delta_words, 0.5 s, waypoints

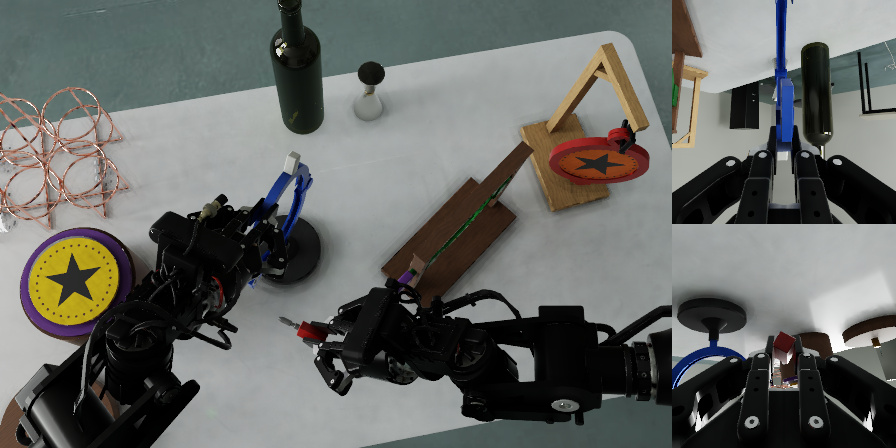R -26 898 121, -68 70 22, -42 -12 -90, 21. L -88 783 258, 36 57 74, -90 0 44, 14. Camera 1011, 0 96 30, 100 0 0

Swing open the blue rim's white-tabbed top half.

R right 0 tipaway 0 close 21 L right 24 up 31 away 43 tipnear 6 tipleft 3 close 1
